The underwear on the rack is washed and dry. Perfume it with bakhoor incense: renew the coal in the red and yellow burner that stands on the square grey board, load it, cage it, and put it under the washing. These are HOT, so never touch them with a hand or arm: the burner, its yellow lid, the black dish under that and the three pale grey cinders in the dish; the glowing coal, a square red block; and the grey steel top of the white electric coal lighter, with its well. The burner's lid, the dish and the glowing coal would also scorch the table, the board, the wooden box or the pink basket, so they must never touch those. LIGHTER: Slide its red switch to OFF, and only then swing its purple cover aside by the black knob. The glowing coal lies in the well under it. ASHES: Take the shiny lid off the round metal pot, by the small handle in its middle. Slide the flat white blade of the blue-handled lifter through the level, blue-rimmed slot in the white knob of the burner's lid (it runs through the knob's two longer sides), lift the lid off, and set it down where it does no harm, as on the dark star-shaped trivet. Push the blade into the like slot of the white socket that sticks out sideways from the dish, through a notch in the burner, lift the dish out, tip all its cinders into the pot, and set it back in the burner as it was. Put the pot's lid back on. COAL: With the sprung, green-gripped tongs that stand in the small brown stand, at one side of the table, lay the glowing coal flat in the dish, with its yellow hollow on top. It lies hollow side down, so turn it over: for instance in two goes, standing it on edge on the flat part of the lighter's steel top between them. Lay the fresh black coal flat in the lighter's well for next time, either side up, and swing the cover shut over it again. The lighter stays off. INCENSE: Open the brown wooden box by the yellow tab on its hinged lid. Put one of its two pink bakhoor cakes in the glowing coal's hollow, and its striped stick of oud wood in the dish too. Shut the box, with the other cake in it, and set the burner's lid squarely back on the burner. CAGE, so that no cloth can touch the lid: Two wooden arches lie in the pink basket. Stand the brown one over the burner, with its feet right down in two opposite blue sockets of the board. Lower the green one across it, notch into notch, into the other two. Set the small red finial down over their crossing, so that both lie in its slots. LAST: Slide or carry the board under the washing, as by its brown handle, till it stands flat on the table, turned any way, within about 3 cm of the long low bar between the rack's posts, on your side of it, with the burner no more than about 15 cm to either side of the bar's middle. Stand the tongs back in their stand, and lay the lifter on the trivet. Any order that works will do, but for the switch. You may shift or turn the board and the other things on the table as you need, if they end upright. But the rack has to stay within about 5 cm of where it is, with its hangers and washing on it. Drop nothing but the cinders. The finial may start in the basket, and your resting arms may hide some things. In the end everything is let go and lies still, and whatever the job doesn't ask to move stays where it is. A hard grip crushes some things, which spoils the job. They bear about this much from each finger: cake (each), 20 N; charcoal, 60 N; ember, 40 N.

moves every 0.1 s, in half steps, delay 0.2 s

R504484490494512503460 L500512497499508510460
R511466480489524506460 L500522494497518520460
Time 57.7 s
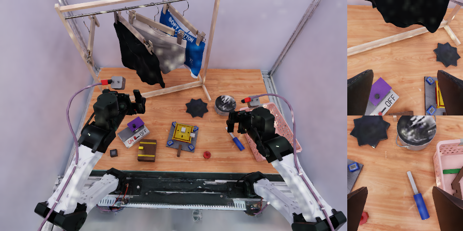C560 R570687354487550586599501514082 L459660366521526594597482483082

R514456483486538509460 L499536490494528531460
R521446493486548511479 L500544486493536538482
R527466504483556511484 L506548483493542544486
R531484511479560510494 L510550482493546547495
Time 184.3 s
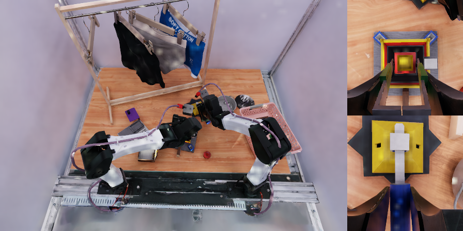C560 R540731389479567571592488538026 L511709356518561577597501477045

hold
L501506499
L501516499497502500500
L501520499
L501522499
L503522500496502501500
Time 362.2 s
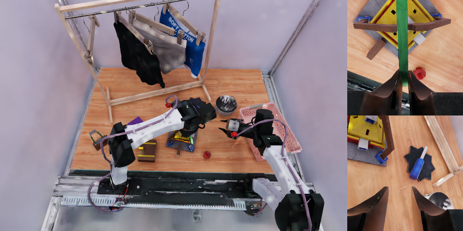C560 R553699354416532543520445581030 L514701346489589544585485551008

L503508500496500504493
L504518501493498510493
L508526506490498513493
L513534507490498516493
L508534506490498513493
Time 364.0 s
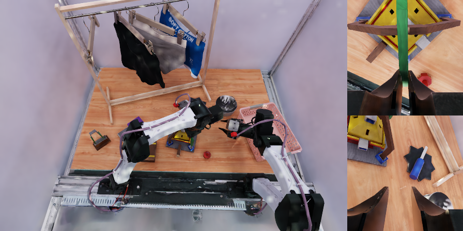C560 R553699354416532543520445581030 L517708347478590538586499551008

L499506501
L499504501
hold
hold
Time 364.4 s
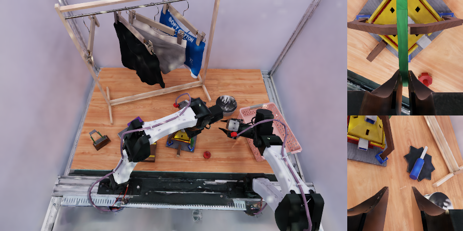C560 R553699354416532543520445581030 L517709347478591536585500552008

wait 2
L501504501
L503508503
L501512504
L503516506503500500493
L501520504
L500524503
L499520504
L501514504
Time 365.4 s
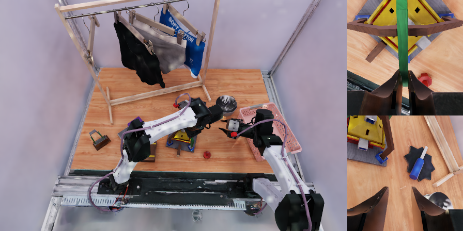C560 R553699354416532543520445581030 L517711347477591536585501552008

L503510506
L503510506
L501512504
L500514503
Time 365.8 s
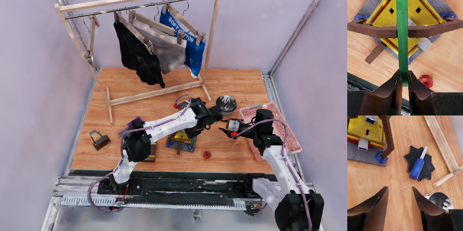C560 R553699354416532543520445581030 L517711347478591536585500552008

L500516503
L499516504
L499516504
L499516504
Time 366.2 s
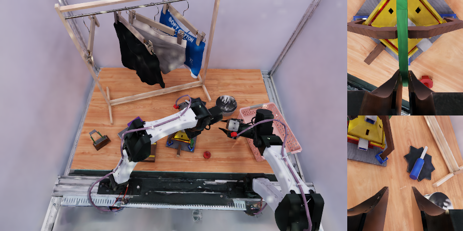C560 R553699354416532543520445581030 L517712347478591536585500552008

L499518504
L499518504
L499520504
L499522501
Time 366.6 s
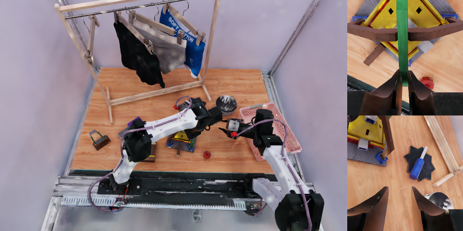C560 R553699354416532543520445581030 L517714347477590536585501552008

L499520501
L499514501
L499506501
hold
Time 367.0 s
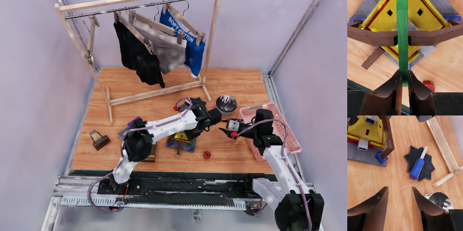C560 R553699354416532543520445581030 L517717348477590536585501552008

hold
hold
L499500501503500500519
L499498501501500499519
L499498501501500499517
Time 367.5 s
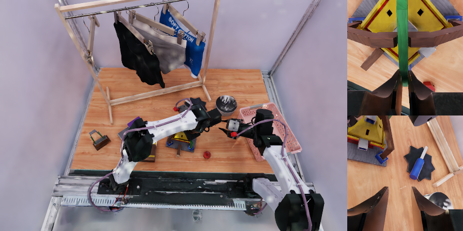C560 R553699354416532543520445581030 L517718348477590536585501552016

L499496501
L500494503
L500490503
L500490503
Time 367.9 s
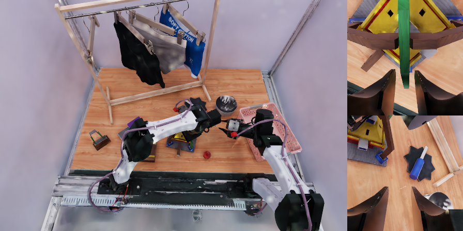C560 R553699354416532543520445581030 L517718347477590536585501552026

L504466490
L510442479
L483420466
L453410453
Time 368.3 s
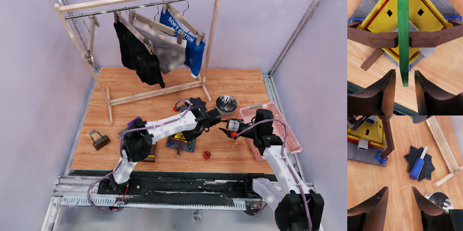C560 R553699354416532543520445581030 L517716348478590536585500552026

L419426451499500507500
L404436455497498508500
L405452462497498508500
L429476475496498510500
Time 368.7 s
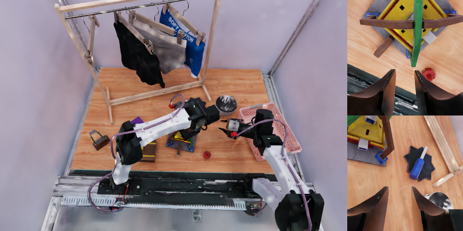C560 R553699354416532543520445581030 L510701342482591538585495552026

L428482482497500511500
L425482487497500511500
L409478486496500513500
L426478489496500510500
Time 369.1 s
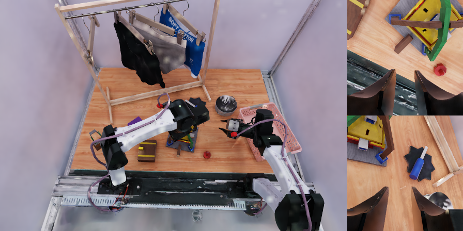C560 R553699354416532543520445581030 L499696339481591538585496552026

L424478492497502508500
L419484493496504510500
L408486493496504513500
L428488493494504511500
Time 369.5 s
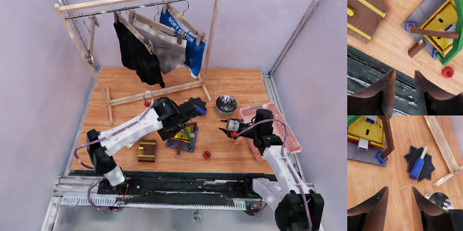C560 R553699354416532543520445581030 L489691338481590538585495553026

L428490499494504511500
L422498504494506511500
L410500509493504513500
L431500507496504510500
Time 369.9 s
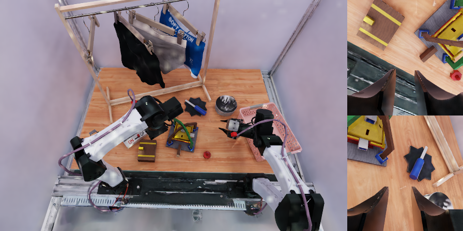C560 R553699354416532543520445581030 L475688338480590538584496554026

L439502516496508507500
L441514523494510508500
L427522534493508507500
L449516528494508503500
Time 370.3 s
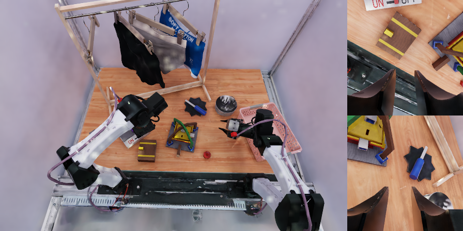C560 R553699354416532543520445581030 L464687340477590538584498555026

L463522537497512500500
L472532548496514499500
L465542558496512499500
L475534554497510497500
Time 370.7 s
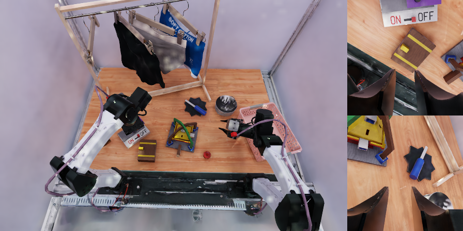C560 R553699354416532543520445581030 L452689344474589537583501555026

L494532554499514496500
L507532552500514494500
L509536551500510494500
L507538547497508494500
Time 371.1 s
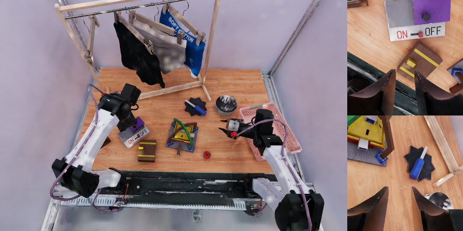C560 R553699354416532543520445581030 L446693350474589537584502554026

L511536542496506496500
L513532538496506496500
L513530535497506494500
L511528531497504494500
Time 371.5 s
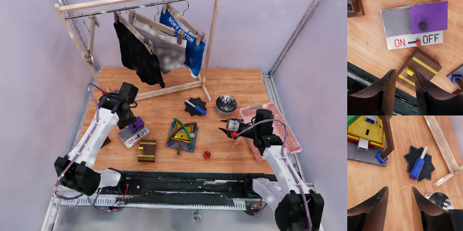C560 R553699354416532543520445581030 L445696354475589537585502553026

L510528530497504494500
L511528531496504496500
L513526527496504496500
L514522523496504496500
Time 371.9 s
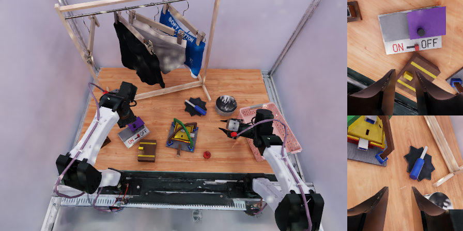C560 R553699354416532543520445581030 L444698356475589538585501553026

L514520517496504496500
L513518516496502496500
L514518514496502496500
L514518514496502496500
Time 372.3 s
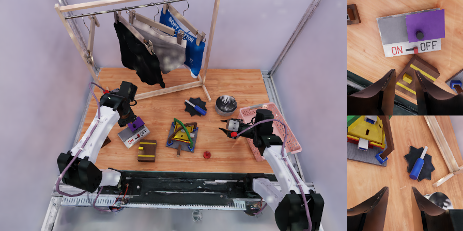C560 R553699354416532543520445581030 L444698357475589538585501553026

L513516513496502496500
L509510508
L504504504
hold
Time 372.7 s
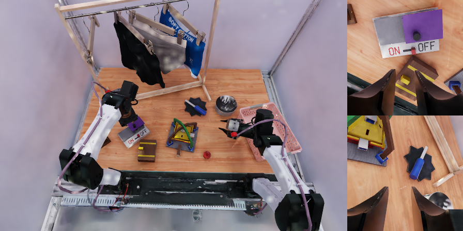C560 R553699354416532543520445581030 L446701359477590536585501552026

hold
R497514489490502493500
R493526476482504484500
R490540465470508476500
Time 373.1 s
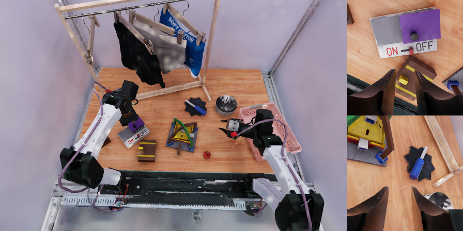C560 R552700353416534542520446582030 L446701359478590537586500552026

R490544459463512469500
R496544459462516465500
R500546460460520463500
R506550460459522462500
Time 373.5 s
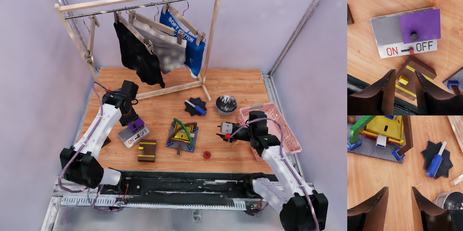C560 R548707346421551535513458590030 L446701359478590537586500552026

R507552462457522460500
R508550463457522460500
R507548462457522460500
R507544465462522462500
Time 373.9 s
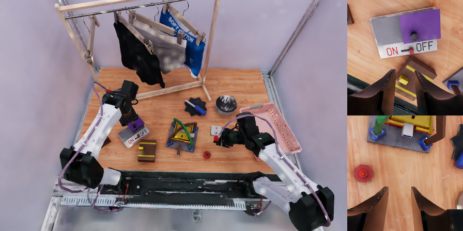C560 R546715339433570525510475596030 L446701359478590537586500552026

R508536469467522465500
R508528475473520470500
R510514487484516479500
R508508491489514483500
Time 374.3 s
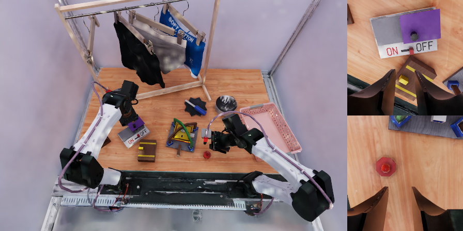C560 R545722333447583515513490599030 L446701359478590537586500552026

R506504494490512484500
R501504493489510486500
R499504493490508487500
R501506493490508487500
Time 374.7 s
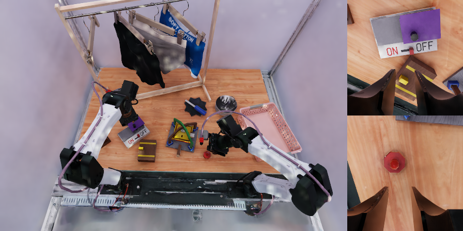C560 R546723331452587512516495599030 L446701359478590537586500552026

R500504492490506487500
R501502496491506489500
R500498500497504492500
R503494503500504494500
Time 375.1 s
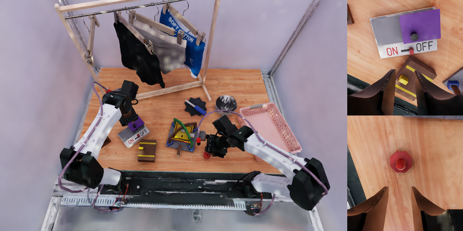C560 R545726329457590507518501598030 L446701359478590537586500552026

R501492504
R503492506
R503492506
R501492504
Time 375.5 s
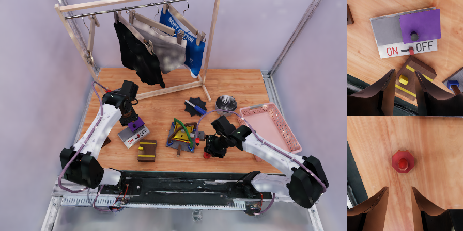C560 R545726329458590507519501598030 L446701359478590537586500552026

R500494503
hold
hold
hold
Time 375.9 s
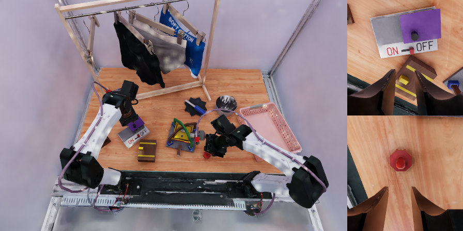C560 R545725330459591508520500598030 L446701359478590536586500552026

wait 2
R493508504
R487516507503500503500
R483524509
R480530509
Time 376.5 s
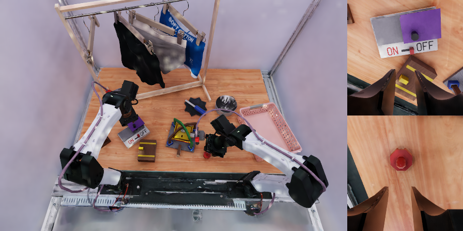C560 R545726330460591508520500598030 L446701359478590536586500552026

R483538506
R487544501
R492544500
R492538500500500500500
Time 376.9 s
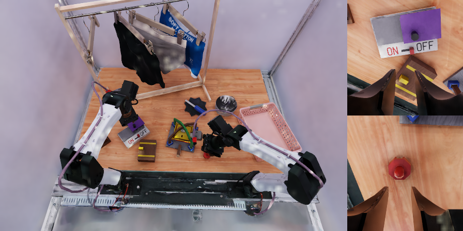C560 R542729331459591509519500598030 L446701359478590536586500552026

R493534499
R496532499
R497532497
R497534497
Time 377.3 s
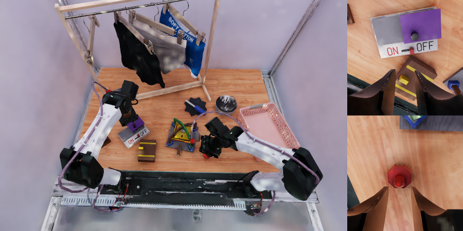C560 R541732331459591508519500598030 L446701359478590536586500552026

R497530497
R500524497
R501518496
R504516496
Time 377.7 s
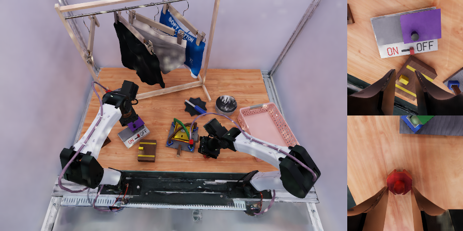C560 R540734331459591508519500598030 L446701359478590536586500552026

R506516494
R507518493
R507514493
R503508497
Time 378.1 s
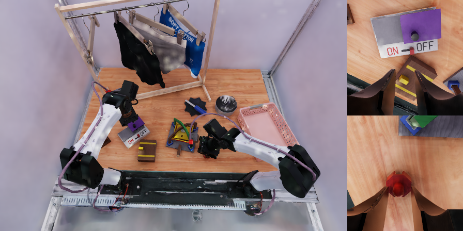C560 R540736331459591508519500598030 L446701359478590536586500552026

hold
hold
hold
hold
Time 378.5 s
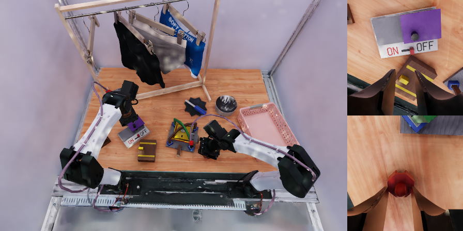C560 R540736331459591509519499598030 L446701359477590536586500552026

R501502499499500499470
R501502499499500499470
R503502497499500499481
R503502497499500499488
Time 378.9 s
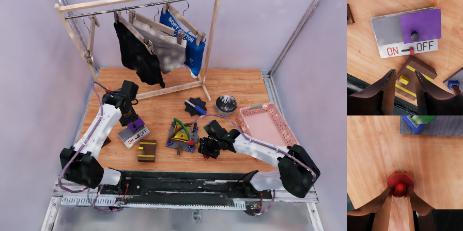C560 R540736331458590509519499598013 L446701359477590536586500552026

R503502497499500499488
R503502497499500499488
R503478497
R503454497
R499424501497504497490
R490394510500506500490
R475360523503514503490
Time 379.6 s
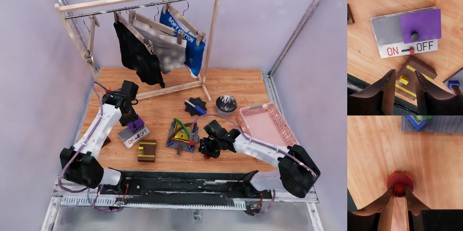C560 R541734330461592507520501598013 L446701359477590536586500552026

R473344524501520501490
R472340523499528499490
R473346524494532494490
R472362526490540490490
